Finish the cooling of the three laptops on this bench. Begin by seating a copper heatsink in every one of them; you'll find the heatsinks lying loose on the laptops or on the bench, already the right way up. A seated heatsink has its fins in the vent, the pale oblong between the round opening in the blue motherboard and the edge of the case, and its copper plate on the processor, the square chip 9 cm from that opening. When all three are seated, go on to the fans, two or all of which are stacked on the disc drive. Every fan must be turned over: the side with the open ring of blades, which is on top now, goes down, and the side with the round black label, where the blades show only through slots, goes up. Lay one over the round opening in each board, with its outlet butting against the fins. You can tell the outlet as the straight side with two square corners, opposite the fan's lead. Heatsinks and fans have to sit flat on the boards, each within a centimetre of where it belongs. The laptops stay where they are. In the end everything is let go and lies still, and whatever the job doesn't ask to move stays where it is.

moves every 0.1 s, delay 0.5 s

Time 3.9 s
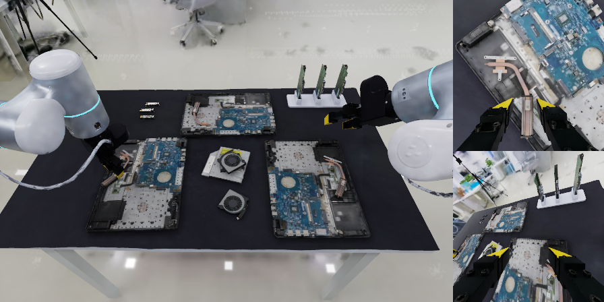C548 R573632388460578549591539512059e625518267 L409666377500600501580500440038e366538279

R504515478491507493491 L501478500500500500481
R504516480491507493495 L501469501501500500481
R503513486492506495500 L516471505502495499490
R502511489493505496500 L531477505501491499490
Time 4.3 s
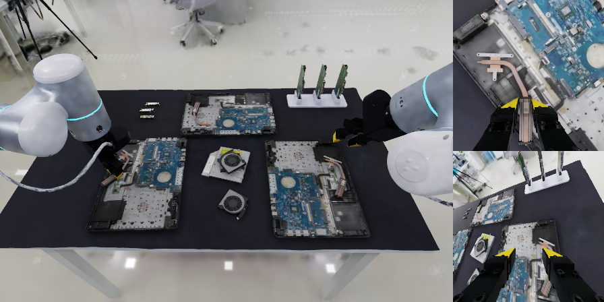C548 R576637376471587541594534494039e613511261 L409667376500600500579500439019e366539279

R503509493494505496500e474498501 L539483504500491500490
R502505496497503497500e477498500 L531488504501495500490
R500503499497503497500 L532491504501496500490
R501506496495504497500 L535493503500491500490
